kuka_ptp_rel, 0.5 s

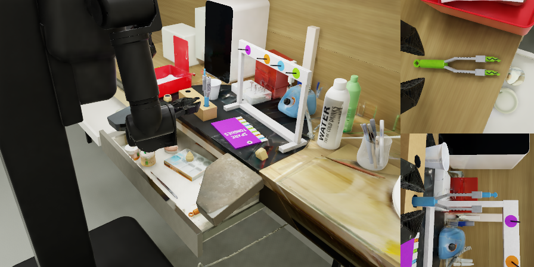R joints -5 -15 72 -79 -6 -27 -70, 366 4 79, 100 0 0, 0 -100 0, 28. L joints -64 73 -72 -69 -63 -55 -32, 454 546 86, 24 10 -97, -38 93 0, 35. Camera -380 -1075 737, 49 70 -52, 81 -58 -1

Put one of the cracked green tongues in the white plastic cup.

R: GRIP(28.5)
L: PTP_REL {A1 1.85, A2 -4.83, A3 -2.28, A4 5.88, A5 -7.30, A6 2.91, A7 8.27}
L: GRIP(35.5)
